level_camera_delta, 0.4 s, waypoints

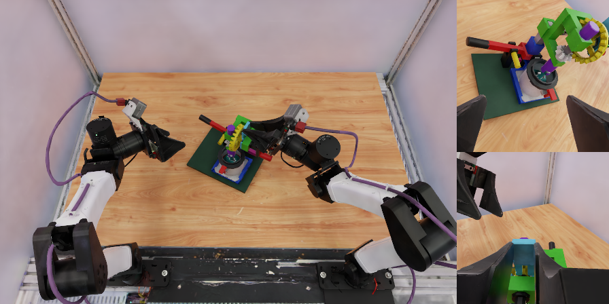R 43 676 483, -85 -26 46, 49 -5 87, 23. L -169 740 497, 78 17 60, 61 -41 -68, 87. Camera 954, -2 86 52, 100 2 0

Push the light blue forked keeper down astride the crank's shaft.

R498491498502500502487 L500500500500500500501
